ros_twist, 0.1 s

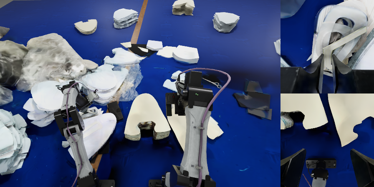R 274 -233 313, 45 -1 -89, 0 -100 0, 87. L 459 357 35, 10 -18 -98, -82 -57 2, 15. Camera -49 -56 873, 62 1 -78, 0 -100 -1

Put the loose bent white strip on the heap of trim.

right_twist: {linear: {x: 0.000, y: 0.000, z: 0.000}, angular: {x: 0.00, y: 0.00, z: 0.00}}
right_gripper: {position: 0.087}
left_twist: {linear: {x: 0.000, y: 0.000, z: 0.000}, angular: {x: 0.00, y: 0.00, z: 0.00}}
left_gripper: {position: 0.000}
